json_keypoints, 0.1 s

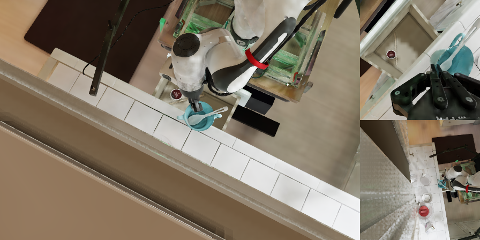R 350 -61 115, 15 16 -98, 74 64 22, 7. Camera 707 41 1516, -20 -9 -98, -39 92 0
{"arm": {"points": [332.1, -79.6, 232.3, 340.3, -69.4, 112.3, 359.9, -52.4, 118.0]}}

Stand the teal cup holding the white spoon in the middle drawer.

{"arm": {"points": [289.7, -108.6, 220.1, 300.3, -95.3, 100.9, 312.3, -79.9, 105.3]}}
